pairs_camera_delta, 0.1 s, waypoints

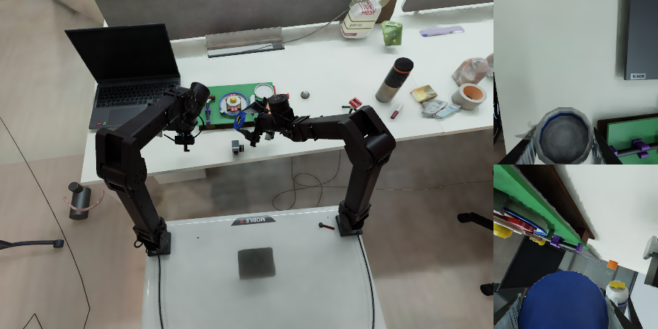R -18 -155 959, -77 -14 62, -27 95 -12, 70. L -222 -106 936, -32 23 92, -8 -97 22, 46. Camera 886, -2 -46 -89

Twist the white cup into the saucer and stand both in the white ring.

R: position x=+2 y=+2 z=+3 rotation rx=-0.3 ry=+0.2 rz=+0.0 grip=-41 | L: position x=+66 y=-37 z=-7 rotation rx=+10.3 ry=+10.1 rz=+12.9 grip=-45
